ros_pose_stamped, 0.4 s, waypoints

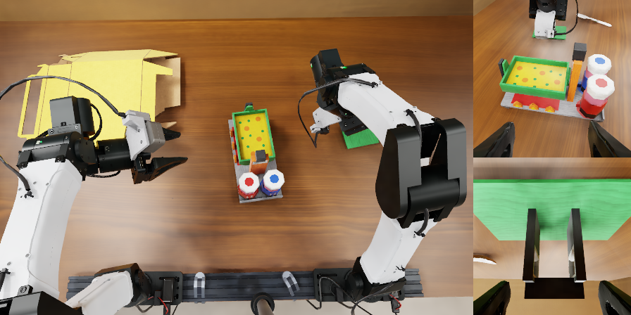R 402 -297 74, 13 -65 -75, 98 18 1, 64. L 269 139 216, 25 -88 -41, -96 -28 1, 52. Camera 61 29 791, 31 -1 -95, -2 -100 0
right_pose: {position: {x: 0.4016, y: -0.2965, z: 0.0736}, orientation: {x: 0.600, y: 0.716, z: -0.224, w: 0.277}}
right_gripper: {position: 0.0642}
left_pose: {position: {x: 0.2688, y: 0.1394, z: 0.2162}, orientation: {x: 0.672, y: -0.503, z: 0.433, w: 0.330}}
left_gripper: {position: 0.0520}

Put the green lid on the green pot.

right_pose: {position: {x: 0.4020, y: -0.3053, z: 0.0600}, orientation: {x: 0.594, y: 0.721, z: -0.226, w: 0.274}}
right_gripper: {position: 0.0645}
left_pose: {position: {x: 0.2688, y: 0.1393, z: 0.2164}, orientation: {x: 0.671, y: -0.502, z: 0.433, w: 0.331}}
left_gripper: {position: 0.0514}
